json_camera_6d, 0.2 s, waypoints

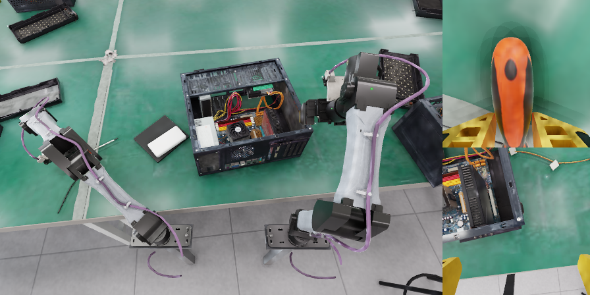R 295 -88 708, 2 5 100, 100 -1 -2, 93. L -572 33 989, 6 52 85, -52 -71 47, 25. Camera 876, -3 -50 -86
{"right": {"position": [0.295, -0.088, 0.708], "rotation": [-0.007, -0.999, 0.046, 1.000, -0.008, -0.020], "gripper": 0.093}, "left": {"position": [-0.572, 0.033, 0.989], "rotation": [-0.854, 0.469, -0.227, -0.517, -0.713, 0.473], "gripper": 0.025}}

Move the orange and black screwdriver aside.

{"right": {"position": [0.295, -0.088, 0.708], "rotation": [-0.007, -0.999, 0.046, 1.000, -0.008, -0.020], "gripper": 0.093}, "left": {"position": [-0.571, 0.029, 0.991], "rotation": [-0.841, 0.484, -0.242, -0.540, -0.714, 0.446], "gripper": 0.000}}
